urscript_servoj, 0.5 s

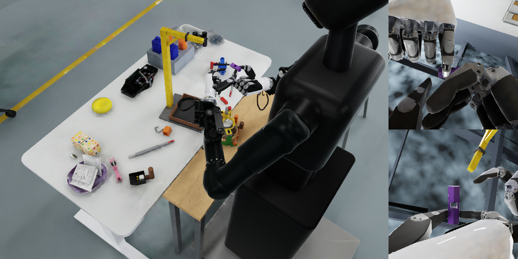R joints 21 -26 25 83 53 41 -24, 337 -67 318, 53 21 82, 20 91 -36, 14, tips -15 126 190, -16 169 200, -26 128 150, -48 134 143, -69 139 137. L joints -26 20 -46 -98 49 -7 12, 355 -37 306, -18 -91 37, 94 -27 -21, 59, tips 57 116 194, 59 196 201, 60 135 146, 80 139 136, 101 145 128. Camera -145 775 1143, 40 -48 -78, -77 -64 0
servoj([0.3738, -0.4516, 0.4434, 1.4479, 0.9181, 0.7142, -0.4205]) # right
rq_move(219) # right
set_thumb([-0.015, 0.126, 0.190]) # right
set_index([-0.016, 0.169, 0.200]) # right
set_middle([-0.026, 0.128, 0.150]) # right
set_ring([-0.048, 0.134, 0.143]) # right
set_little([-0.069, 0.139, 0.137]) # right
servoj([-0.4500, 0.3433, -0.8074, -1.7051, 0.8603, -0.1172, 0.2066]) # left
rq_move(101) # left
set_thumb([0.057, 0.116, 0.194]) # left
set_index([0.059, 0.196, 0.201]) # left
set_middle([0.060, 0.135, 0.146]) # left
set_ring([0.080, 0.139, 0.136]) # left
set_little([0.101, 0.145, 0.128]) # left

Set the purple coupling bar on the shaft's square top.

rq_move(255) # right
servoj([-0.4348, 0.3678, -0.8172, -1.6967, 0.8535, -0.1352, 0.1852]) # left
rq_move(84) # left
